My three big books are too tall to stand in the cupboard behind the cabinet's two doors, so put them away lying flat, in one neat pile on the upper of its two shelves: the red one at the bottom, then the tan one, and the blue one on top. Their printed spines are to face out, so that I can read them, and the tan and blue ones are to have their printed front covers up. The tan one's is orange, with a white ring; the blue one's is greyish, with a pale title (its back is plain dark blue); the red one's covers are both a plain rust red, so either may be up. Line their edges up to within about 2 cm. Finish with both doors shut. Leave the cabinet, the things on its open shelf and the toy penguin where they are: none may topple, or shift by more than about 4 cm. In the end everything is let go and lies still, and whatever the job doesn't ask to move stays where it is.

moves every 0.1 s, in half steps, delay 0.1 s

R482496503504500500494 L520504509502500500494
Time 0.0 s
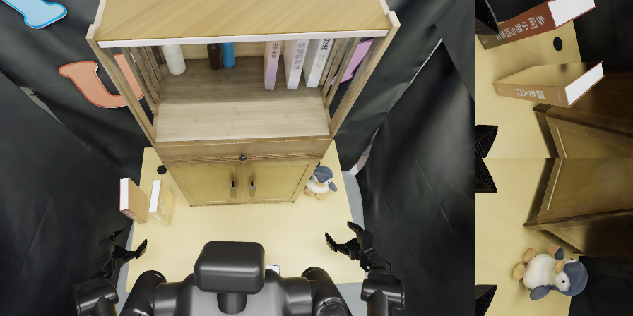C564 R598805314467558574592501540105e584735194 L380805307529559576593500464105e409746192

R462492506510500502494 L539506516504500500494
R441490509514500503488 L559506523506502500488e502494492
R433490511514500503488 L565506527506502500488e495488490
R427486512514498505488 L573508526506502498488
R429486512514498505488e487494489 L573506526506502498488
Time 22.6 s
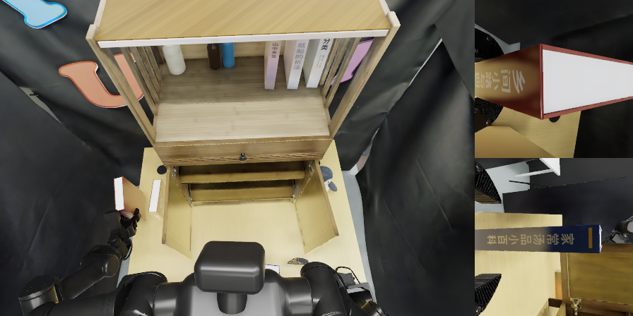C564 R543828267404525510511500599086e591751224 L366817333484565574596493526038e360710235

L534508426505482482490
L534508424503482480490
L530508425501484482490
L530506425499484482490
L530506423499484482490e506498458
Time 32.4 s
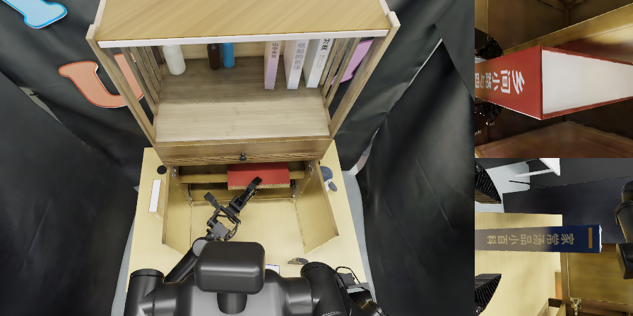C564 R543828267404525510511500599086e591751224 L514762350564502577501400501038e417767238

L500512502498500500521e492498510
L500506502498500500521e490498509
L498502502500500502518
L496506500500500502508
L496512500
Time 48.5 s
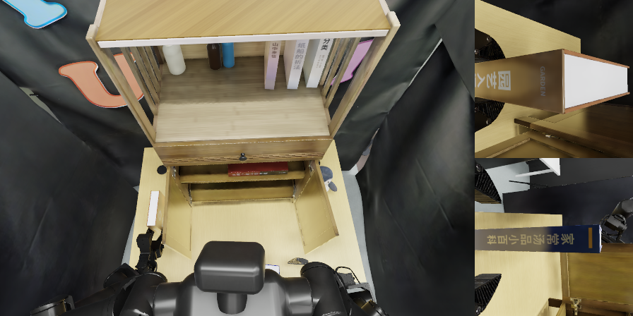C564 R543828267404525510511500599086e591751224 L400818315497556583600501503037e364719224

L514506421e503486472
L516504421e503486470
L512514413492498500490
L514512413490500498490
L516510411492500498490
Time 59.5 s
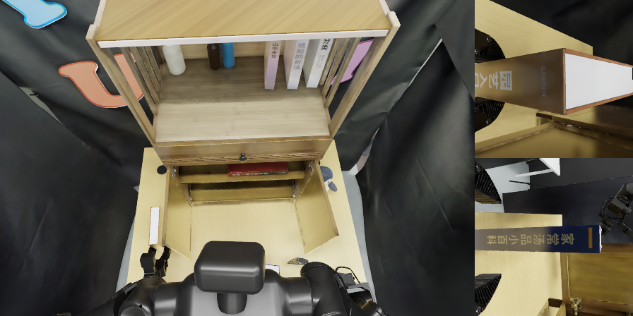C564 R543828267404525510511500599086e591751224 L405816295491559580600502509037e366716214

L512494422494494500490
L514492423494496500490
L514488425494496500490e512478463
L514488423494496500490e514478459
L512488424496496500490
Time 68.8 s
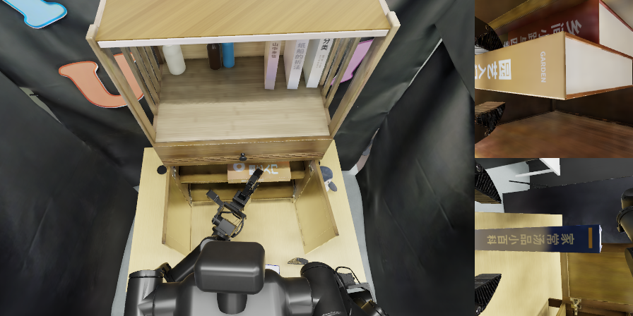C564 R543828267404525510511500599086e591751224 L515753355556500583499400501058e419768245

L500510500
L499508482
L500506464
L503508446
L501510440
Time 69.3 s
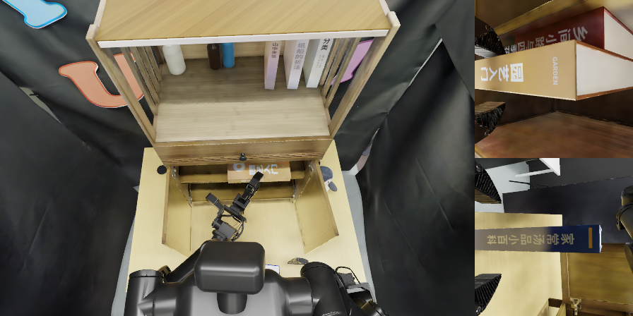C564 R543828267404525510511500599086e591751224 L515753351556501583500400501058e418767242

L500510460498500500460
L501506486500500500460
L500500498500500500460e494500506
L500502500500500502470
L500502500500500502482
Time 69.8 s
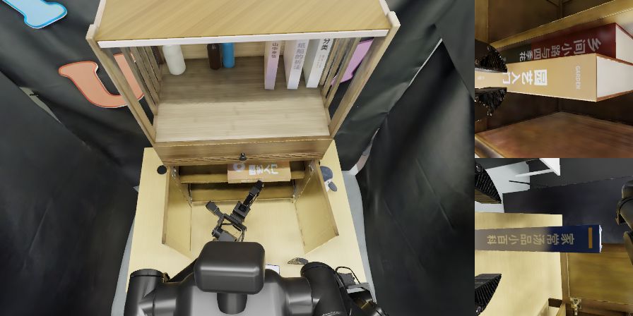C564 R543828267404525510511500599086e591751224 L515754344556501583500400501013e417767238

L500502500500500500494
hold
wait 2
L499500514
L499500526
L496498540
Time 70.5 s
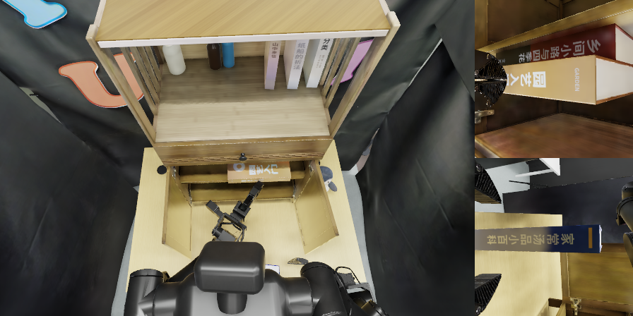C564 R543828267404525510511500599086e591751224 L515755346556501583500400502000e417767239

L496498548
L494496546
L496496540
L497496528
L497496520e495496526
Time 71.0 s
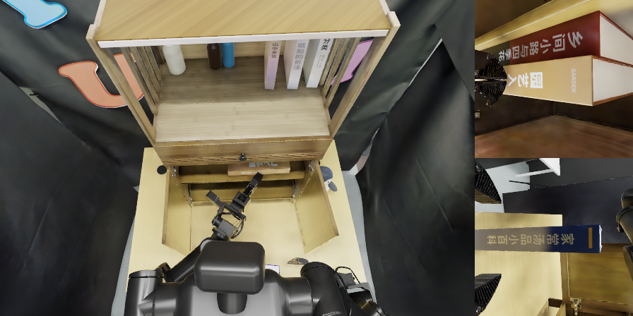C564 R543828267404525510511500599086e591751224 L515755355556501583500400502000e418767246

L497496512e491496522
L498498508
L498498494
L499498486
L501500482
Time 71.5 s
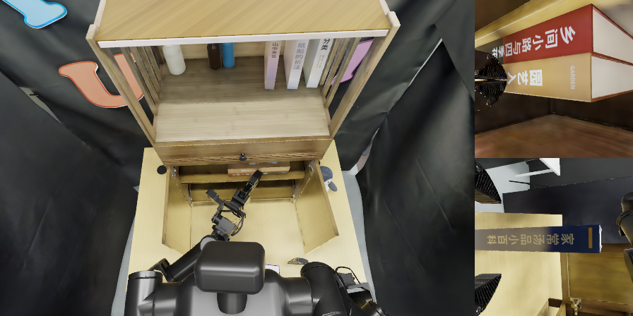C564 R543828267404525510511500599086e591751224 L515755356556501583500400501000e417767248

L501502486
L501502488
L501500488e490498501
L501500486e488498503
L501500486
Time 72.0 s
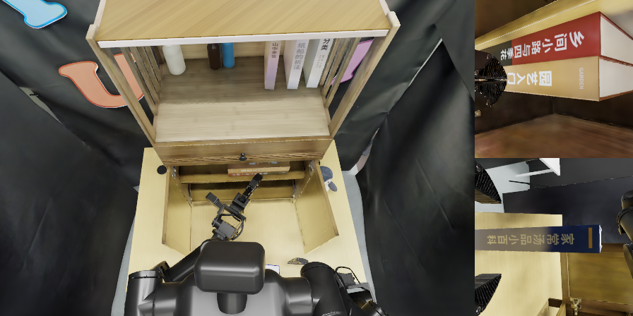C564 R543828267404525510511500599086e591751224 L515755353555501583500400501000e416767247

L500500492
hold
hold
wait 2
R484504501 L495508482502498502500
R468508502 L488516465504498502500
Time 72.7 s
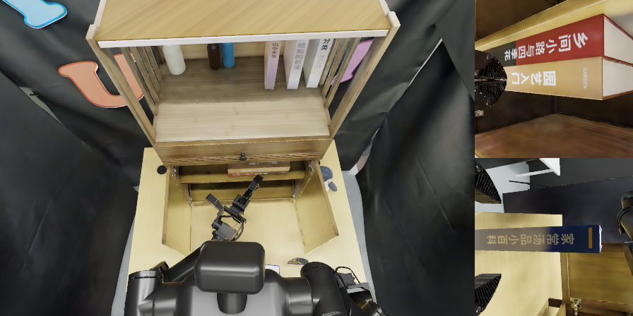C564 R543828267404525510511500599086e591751224 L515755351555501583500400501000e415766246

R454510506 L485528447504498504500
R448512507502500502500 L481532441506496504500
R444512507 L481532435504498504500
R445512511 L479534437502498504500
R457508510 L475530439504498504500
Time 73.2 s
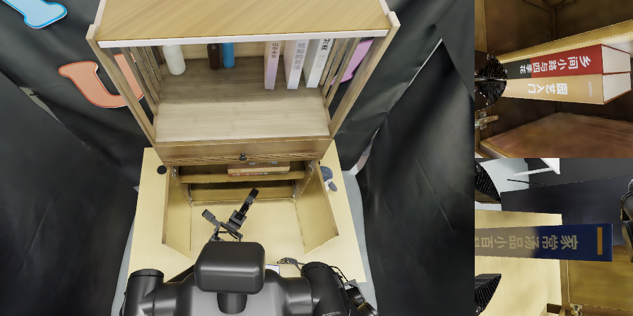C564 R530831267404525510510500599086e587753223 L510761338553498585504400496000e409765235

R470506508 L477532437504498506500
R486504505502500500460 L475532437504498506500e483482439
R496500504502500500460 L475530437504498504500e485480439
R502500504500500500460 L471532440504496506500
R500500502500500500460 L469532440504498506500
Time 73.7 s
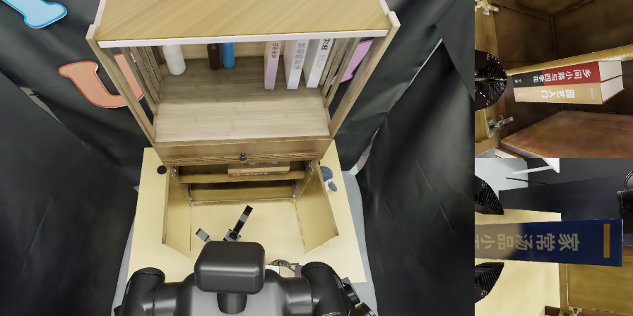C564 R525832268403524510510499599054e585755223 L503767322551496586509401490000e403760221

R500500502500500500460 L471532436502498506500
R500500500500498500464 L471532438504498508500
R500500500500498500467 L469530440504500508500
R500500498500500500467 L465530442504500508500
R500500498500500500466 L463528444504500508500e478468465
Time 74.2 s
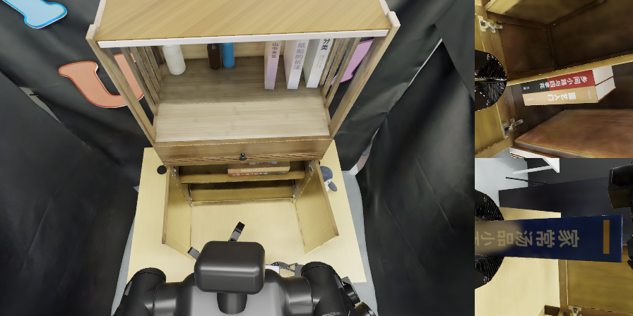C564 R525832269403524510510499599035e585754223 L495774307550495587515402486000e397753212

L463528444503500510500e478466465
R500484498 L457528448505500512500
R500468498 L455528448505502510500
R500448502 L450528451505502512500
R498438506 L448528455505502512500
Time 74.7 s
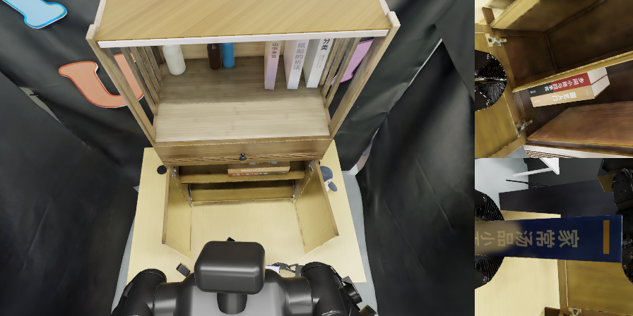C564 R525829268404525509510500600035e588751221 L484780294551494586523405480000e390745207

R498458504 L448526457505504512500
R498480502 L446528459505504514500
R500492506 L444528463507504516500
R500492508 L442528465507504516500
R500492508 L440526467505506516500e476468495
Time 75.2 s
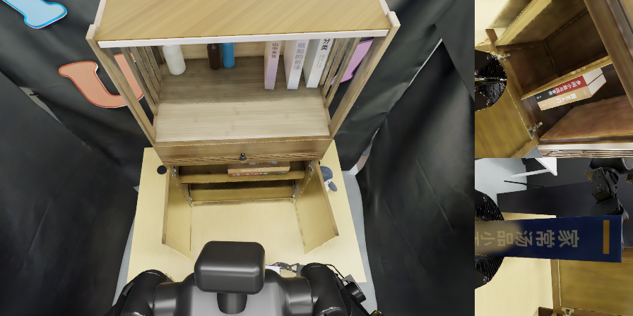C564 R525823268404525509509500600035e593746217 L470786283554495584533410473000e383738206

R500492508 L440526467507506516500e478468495
R500494506 L437526471507506516500
R500496504 L437526473507506518500
L437526477509506520500
L435526477509508520500
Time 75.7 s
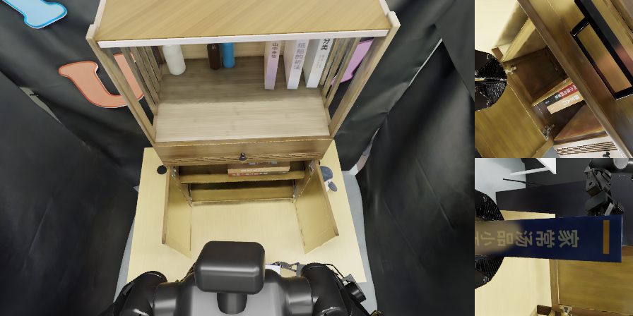C564 R525823268403524510510499600035e593746217 L455791275560497580544418464000e377731207

L433526483511508521500
L433528487513508523500
L434528493513510525500
L432528499515510525500
L433528511517512527500e498500506
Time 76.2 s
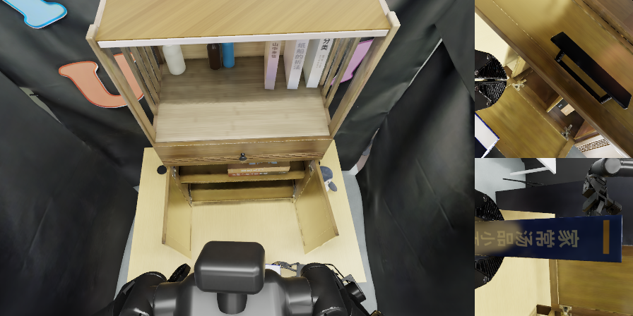C564 R525822269403524510510499600035e593746217 L438798271566501575556432452000e373727210

L435530521519512529500
L440530537521512527500
L452528546523514527500
L461524560525514525500
L467522566525512523500
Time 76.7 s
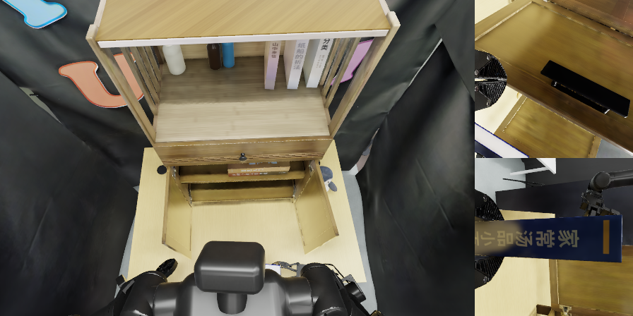C564 R525822269403524510510499600035e593746217 L424805278575505566561457434000e373730214

L476520571525510523500
L484518573525512521500
L492510548513506511500
L494506546511504511500
L498510544513506513500
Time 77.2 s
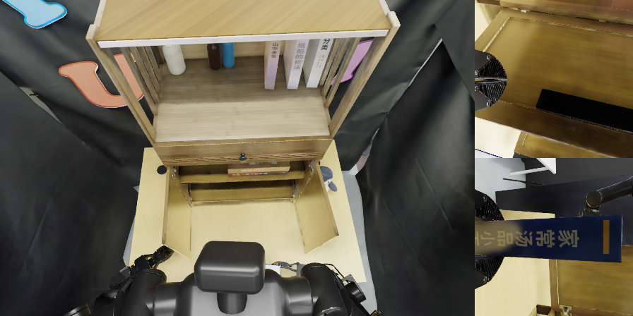C564 R525822269403524510510499600035e593746217 L420809292580507559559480422000e376738221

L496506550515506511500
L499502530508504506500
L499502526506502504500
L499504524508502506500e512516507
L499502526508502506500
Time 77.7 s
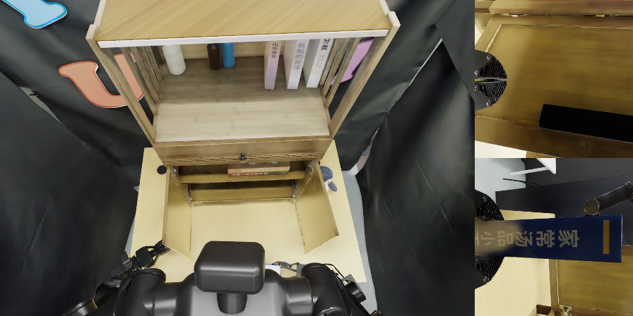C564 R525822269403524510510499600035e593746217 L420810300582508556557492418000e378742225

L497500522506502504500
L499502518
L501502516504500502500
L501502514504502502500
L499500516504502502500
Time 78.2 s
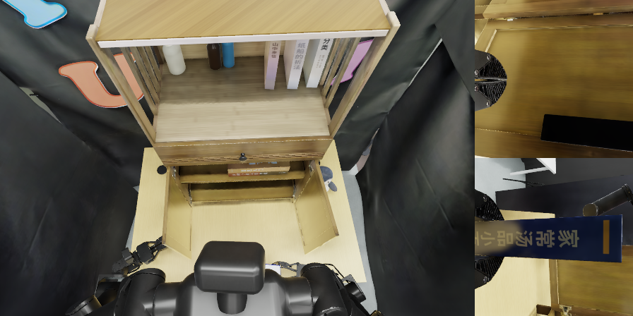C564 R525822269403524510510499600035e593746217 L420811304583509555555497417000e380745227

L499500516504500502500
L500502510
L500500504
hold
hold
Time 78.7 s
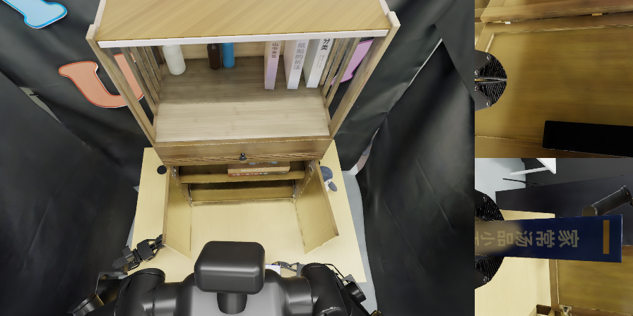C564 R525822269403524510510499600035e593746217 L420811306584509554555499416000e380746229

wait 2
R480498501500496496490
R460496502500492494490
R440488501502488492490
R430488499502486490490
R428484500504486490490
R430484501505488488490
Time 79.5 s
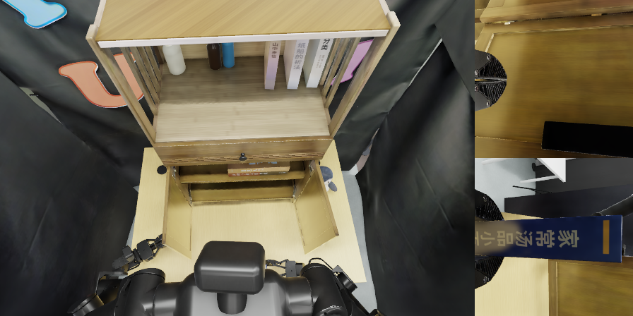C564 R513821270405532502501497600035e594744216 L420811306583509554555499416000e380746229

R428482498507488488490
R426480498507488488490
R426480502507488486490
R426478506511486485490
R427474512513484483490
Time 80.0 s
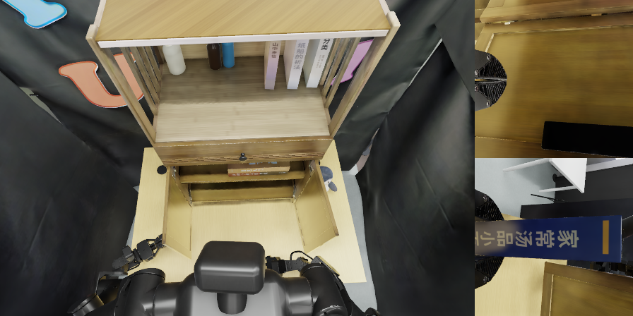C564 R496819270411545494489492599035e592745215 L420811306583509554555499416000e380746229

R427472514515484483490
R429470520517482479490
R431468523519480477490
R438464529521480479490
R446466529523482479490
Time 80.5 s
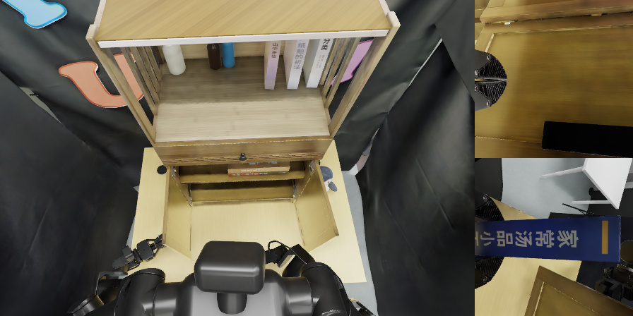C564 R480814275425565488469482594035e585753220 L420811306583509554555499416000e380746229

R456470530525482479490
R461468528525480481490
R471472529525482481490
R476474531527482481490
R483476529529482483490
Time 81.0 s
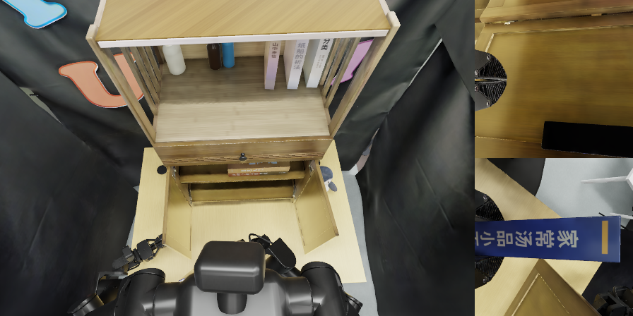C564 R473808282443582493449471581035e576761231 L420811306583509554555499416000e380746229

R486478531531484486490
R492482532533484488490
R496482532535482490490
R502482532534484492490
R506484532534486494490
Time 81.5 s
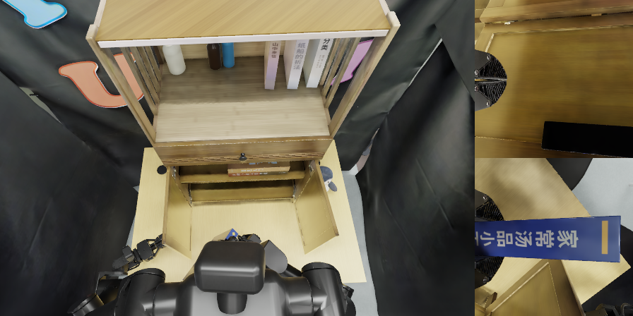C564 R471804290453588510433457560035e574763239 L420811306583509554555499416000e380746229

R506480534536486498490
R508478534538486500490
R510472535538486504490
R512470535536486508490
R514462535536488510490
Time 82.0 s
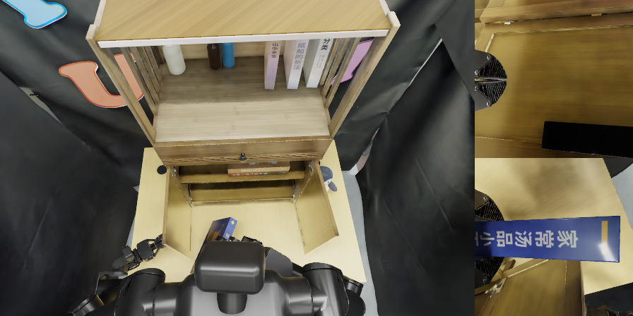C564 R473798297450581531426442533035e583759241 L420811306583509554555499416000e380746229

R516456537538492510490
R516446531535492514490
R517442527533492518490
R519432529535494520490
R521426527535498522490
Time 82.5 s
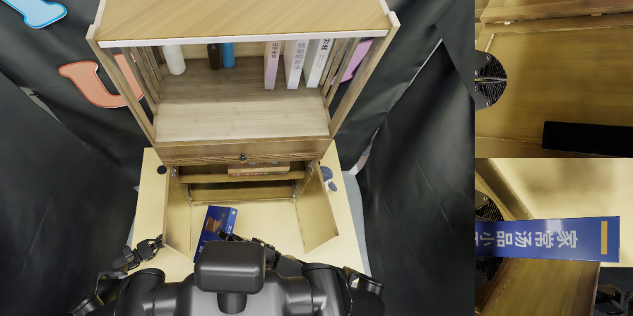C564 R477786304437561549433426505035e597749241 L420811306583509554555499416000e380746229

R523416525531500524490
R525412523529502525490
R527404529529508529490
R528402531526512531490
R532406532520518531490
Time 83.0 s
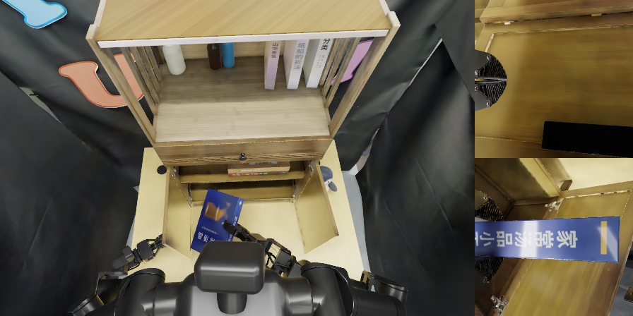C564 R482764310427530562451414484035e607737237 L420811306583509554555499416000e380746229

R535410530516522531490
R537420528512524531490
R541428526508526532490
R547444528503528530490
R551456529497530528490
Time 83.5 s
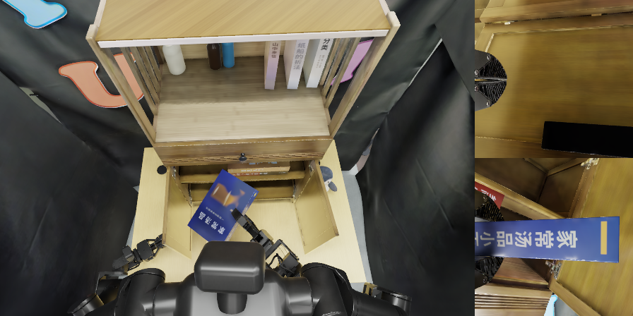C564 R491746317436505577472405483035e606736229 L420811306583509554555499416000e380746229

R556464535495532526490
R558466539493532524490
R560472545493532522490e458530462
R560472551495532518490e454534468
R559476555495530514490
